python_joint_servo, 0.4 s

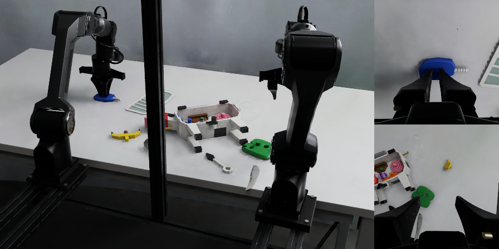R joints 15 62 -41 0 46 -1, 247 -262 182, 46 7 -88, 13 -99 0, 67. L joints 10 129 -98 6 66 9, 431 361 27, 0 0 -100, -12 -99 0, 12. Camera -943 -322 740, 84 24 -49, 27 -96 0
right.servo_j([0.255, 1.083, -0.708, 0.006, 0.800, -0.015])
right.gripper.move(0.067)
left.servo_j([0.182, 2.244, -1.711, 0.098, 1.148, 0.150])
left.gripper.move(0.012)

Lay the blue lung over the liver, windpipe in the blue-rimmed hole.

right.gripper.move(0.066)
left.servo_j([0.134, 2.181, -1.687, 0.092, 1.185, 0.243])
left.gripper.move(0.000)
